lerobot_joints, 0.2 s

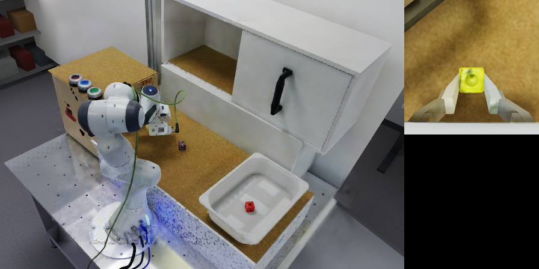R joints 28 -25 11 -163 23 156 14, 331 261 22, 21 27 -94, 79 -62 -1, 35. Camera -550 -820 1177, 58 49 -65, 68 -73 6
{"j1.pos": 27.8, "j2.pos": -25.0, "j3.pos": 11.3, "j4.pos": -163.0, "j5.pos": 22.5, "j6.pos": 155.5, "j7.pos": 14.2, "grip.pos": 44}

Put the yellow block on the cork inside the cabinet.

{"j1.pos": 27.6, "j2.pos": -25.9, "j3.pos": 11.4, "j4.pos": -162.7, "j5.pos": 22.1, "j6.pos": 154.4, "j7.pos": 14.5, "grip.pos": 0}
